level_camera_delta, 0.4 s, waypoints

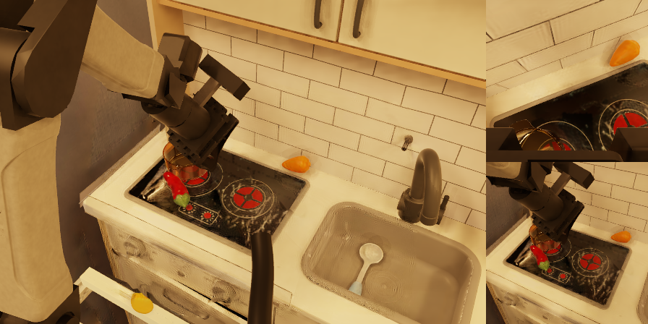R -68 558 615, 42 80 42, 63 8 -77, 34. Camera 667, 0 67 74, 100 0 0

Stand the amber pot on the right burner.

R496507495498498501502
